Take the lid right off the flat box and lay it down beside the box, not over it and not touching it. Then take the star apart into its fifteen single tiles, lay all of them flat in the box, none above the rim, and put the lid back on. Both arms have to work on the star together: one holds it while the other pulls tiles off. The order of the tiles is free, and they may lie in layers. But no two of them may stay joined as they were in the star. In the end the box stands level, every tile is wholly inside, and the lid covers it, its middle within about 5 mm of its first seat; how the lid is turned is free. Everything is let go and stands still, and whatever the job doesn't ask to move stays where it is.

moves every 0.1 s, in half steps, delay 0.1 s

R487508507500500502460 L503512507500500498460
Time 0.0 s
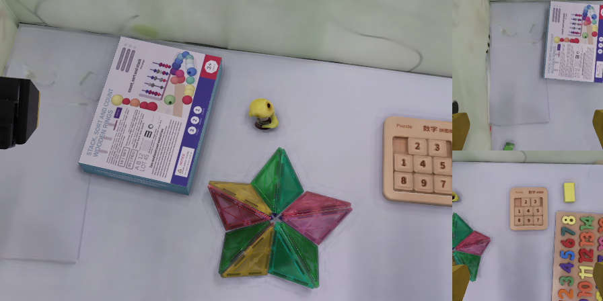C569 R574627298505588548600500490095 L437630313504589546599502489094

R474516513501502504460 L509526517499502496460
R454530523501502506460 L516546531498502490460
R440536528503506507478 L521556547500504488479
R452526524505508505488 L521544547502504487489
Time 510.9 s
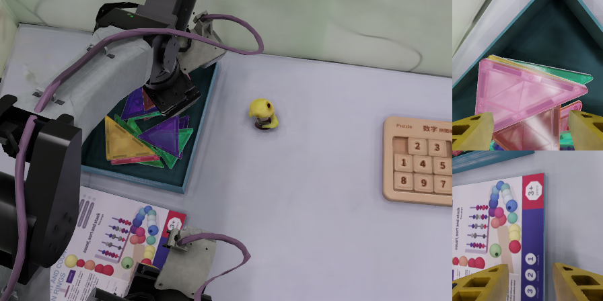C569 R481690279485582556592532478033 L477698354502595530559523422056

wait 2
L494500501
L488498502500498500500
L484498501500494500500
L478496502500488500500
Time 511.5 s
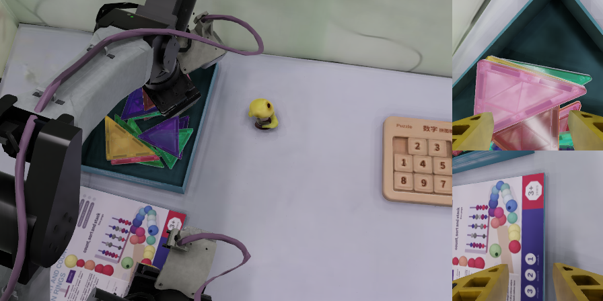C569 R481690279485582556592532478033 L477698354502595530558523422056

L474494501500484500500
L469494500500480500500
L469492498500478502500
L467490496498476502500
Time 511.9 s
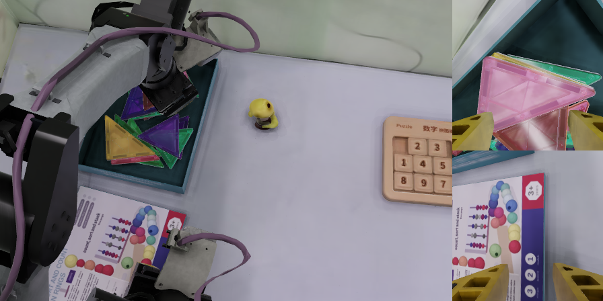C569 R481690279485582556592532478033 L476698355502595530561523424056

L464490493498474502500
L462488493498474502500
L460486492499474504500
L459486490499476504500
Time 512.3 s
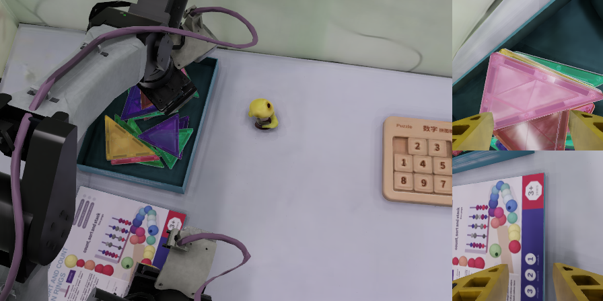C569 R481690279485582556592532478033 L475698355501595530567522429057

L465486488497480505500
L471486489497486505500
L475486489497488505500
L476486490499490504500
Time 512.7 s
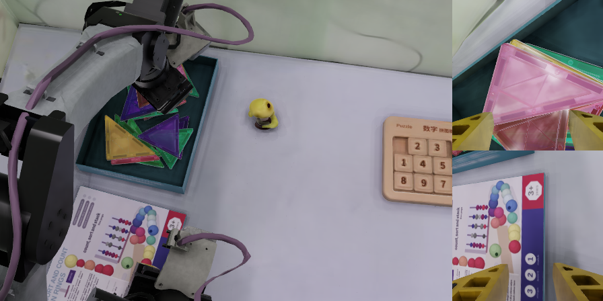C569 R481690279485582556592532478033 L473698355500595530570522432057

L478484490499490504500
L480486492499492504500
L487486494
L496486499
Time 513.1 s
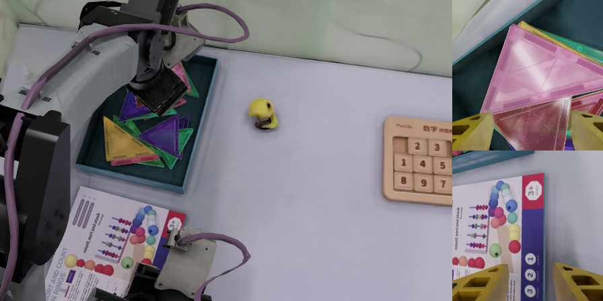C569 R481690279485582556592532478033 L470698354497596528572522435057

L500488502
L503490507
L506492509
L505494507
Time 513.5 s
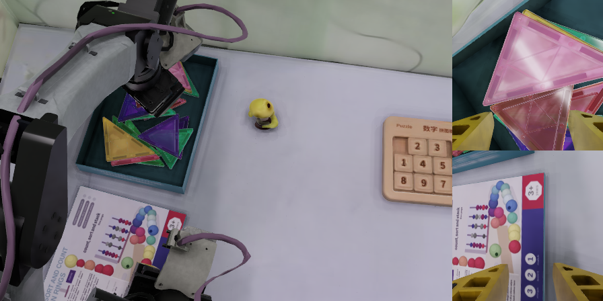C569 R481690279485582556592532478033 L469697353495596528573522435057

L505496507
L505496507
L505496507
L505498505
L505498505
L505498505
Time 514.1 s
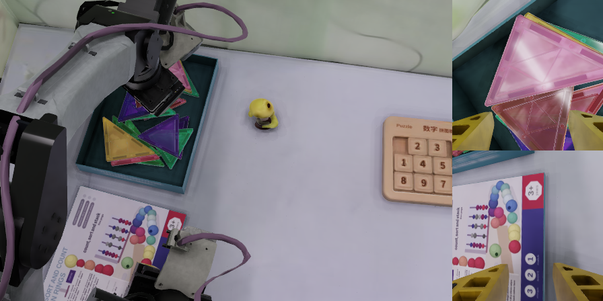C569 R481690279485582556592532478033 L470697353495596529573523435057

L505498503
L504498501
hold
L504494499
L507490497
L508482490495488495500
L507478484488478488500
